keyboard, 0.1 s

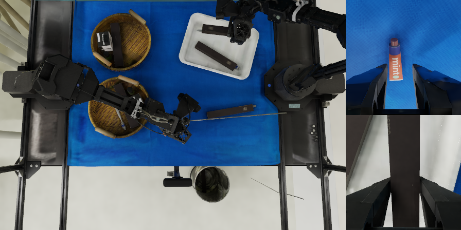R 225 871 430, -24 97 3, 16 1 99, 27. L -2 929 61, 1 100 0, 79 -1 -61, 25. Camera 958, 1 99 12, 100 -1 0

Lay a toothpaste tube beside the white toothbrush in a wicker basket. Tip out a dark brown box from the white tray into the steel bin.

R> x27 L> f5
